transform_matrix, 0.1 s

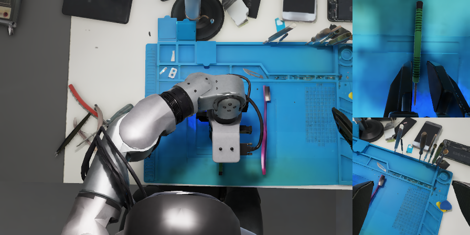R 240 -272 201, 73 34 -60, 40 -92 -4, 82. L 178 -58 19, -45 0 -89, -2 100 2, 16. Camera 154 10 865, 8 3 -100, 4 -100 -3
right matrix: 0.562 0.396 0.726 0.240 0.209 -0.918 0.338 -0.272 0.800 -0.038 -0.598 0.201; gripper: 0.082
left matrix: -0.892 -0.023 -0.452 0.178 -0.028 1.000 0.005 -0.058 0.452 0.017 -0.892 0.019; gripper: 0.016

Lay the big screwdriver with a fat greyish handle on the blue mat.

right matrix: 0.562 0.395 0.727 0.240 0.209 -0.918 0.338 -0.272 0.800 -0.037 -0.598 0.201
left matrix: -0.886 -0.047 -0.461 0.185 -0.042 0.999 -0.022 -0.061 0.462 0.000 -0.887 0.054; gripper: 0.017
